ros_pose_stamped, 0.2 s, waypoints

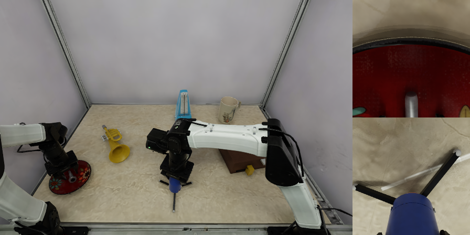R 166 6 82, 0 4 -100, -38 -92 -4, 47. L 225 450 21, 0 -1 -100, 67 -74 0, 37. Camera -170 7 659, 77 0 -64, 0 -100 0
right_pose: {position: {x: 0.1661, y: 0.0064, z: 0.0822}, orientation: {x: -0.980, y: 0.196, z: 0.003, w: 0.021}}
right_gripper: {position: 0.0466}
left_pose: {position: {x: 0.2248, y: 0.4500, z: 0.0208}, orientation: {x: 0.933, y: 0.359, z: -0.002, w: 0.003}}
left_gripper: {position: 0.0367}

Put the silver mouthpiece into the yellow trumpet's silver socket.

right_pose: {position: {x: 0.1673, y: 0.0028, z: 0.0793}, orientation: {x: -0.980, y: 0.197, z: 0.005, w: 0.009}}
right_gripper: {position: 0.0017}
left_pose: {position: {x: 0.2249, y: 0.4500, z: 0.0208}, orientation: {x: 0.934, y: 0.359, z: -0.002, w: 0.002}}
left_gripper: {position: 0.0362}
